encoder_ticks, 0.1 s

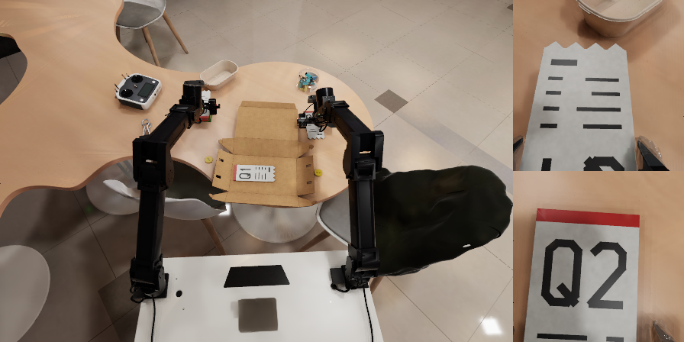R joints 3 143 120 -34 3 3, 611 -275 17, 51 0 -86, -1 -100 0, 86. L joints -13 140 120 -15 -8 -7, 664 197 86, 79 -1 -62, -2 -100 0, 70. Camera -145 12 875, 53 -3 -85, -5 -100 1
2082,3672,3418,1659,2080,2085,86,1905,3643,3413,1874,1960,1974,70

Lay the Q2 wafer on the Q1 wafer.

2082,3675,3407,1677,2079,2081,88,1912,3681,3460,1858,1971,1978,63
